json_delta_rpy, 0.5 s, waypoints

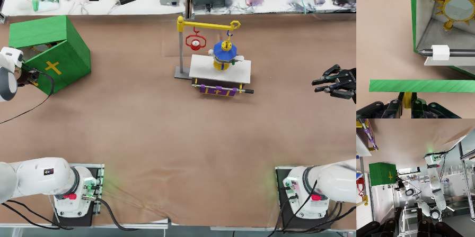R 306 -445 371, -10 97 -21, -99 -7 14, 24. L 445 726 177, 27 19 -94, 57 -82 0, 11. Camera -38 26 1051, 32 2 -95, 0 -100 -2

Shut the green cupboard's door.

{"right": {"position": {"x": 0.0, "y": 0.0, "z": 0.1}}, "left": {"position": {"x": 46.6, "y": 28.5, "z": -0.9}, "rotation": {"roll": -0.8, "pitch": 1.0, "yaw": -13.1}, "grip": 0.00}}
